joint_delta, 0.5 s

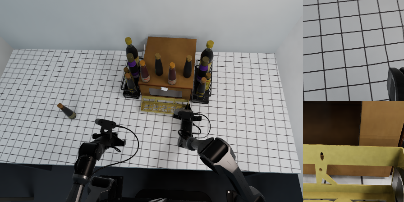R joints 50 130 -62 59 -61 -22, 437 -56 51, 97 -5 -25, -4 -100 2, 2. L joints -7 50 -37 -5 50 7, 214 273 179, 52 -8 -85, -15 -99 0, 0. Camera -6 2 1029, 42 13 -90, 11 -99 -10

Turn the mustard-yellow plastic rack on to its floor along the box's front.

R503501494501483510498
